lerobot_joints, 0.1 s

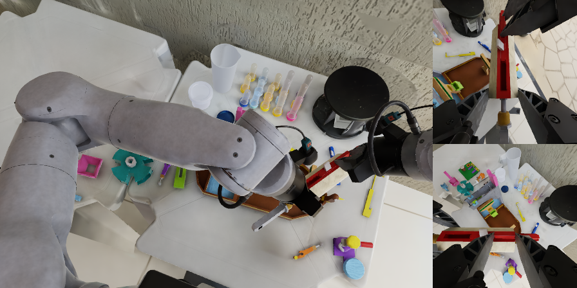R joints 11 -17 -13 -116 78 59 23, 384 -160 335, 19 41 -89, 80 -59 -10, 33. L joints 21 -59 -14 -125 -148 28 72, 283 -97 311, 16 -47 -87, -52 -79 33, 46. Camera 100 12 897, 37 13 -92, 34 -94 0
{"right_j1.pos": 11.1, "right_j2.pos": -17.2, "right_j3.pos": -12.7, "right_j4.pos": -115.8, "right_j5.pos": 77.7, "right_j6.pos": 59.4, "right_j7.pos": 22.8, "right_grip.pos": 40, "left_j1.pos": 21.4, "left_j2.pos": -59.3, "left_j3.pos": -13.6, "left_j4.pos": -125.2, "left_j5.pos": -147.8, "left_j6.pos": 27.7, "left_j7.pos": 72.1, "left_grip.pos": 56}

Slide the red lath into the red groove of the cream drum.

{"right_j1.pos": 13.3, "right_j2.pos": -16.9, "right_j3.pos": -14.9, "right_j4.pos": -117.7, "right_j5.pos": 80.3, "right_j6.pos": 59.4, "right_j7.pos": 20.2, "right_grip.pos": 0, "left_j1.pos": 21.4, "left_j2.pos": -59.3, "left_j3.pos": -13.6, "left_j4.pos": -125.2, "left_j5.pos": -147.8, "left_j6.pos": 27.7, "left_j7.pos": 72.1, "left_grip.pos": 0}
